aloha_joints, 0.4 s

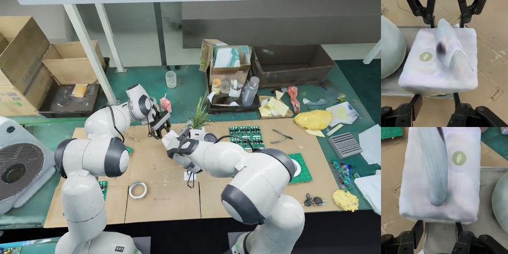R joints 55 13 -16 -138 73 173 -79, 475 6 126, 32 35 -88, 74 -67 1, 50. L joints -6 30 -5 -101 -25 115 134, 573 95 144, -29 -38 -88, -75 66 -3, 49. Camera -84 -9 1210, 56 -3 -83, -5 -100 0
[-0.100, 0.525, -0.092, -1.755, -0.428, 2.010, 2.346, 0.56, 0.953, 0.221, -0.274, -2.416, 1.266, 3.012, -1.374, 0.57]

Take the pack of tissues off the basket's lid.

[0.014, 0.210, -0.037, -2.215, -0.520, 2.103, 2.400, 0.57, 1.041, 0.215, -0.203, -2.358, 1.127, 2.981, -1.286, 0.57]
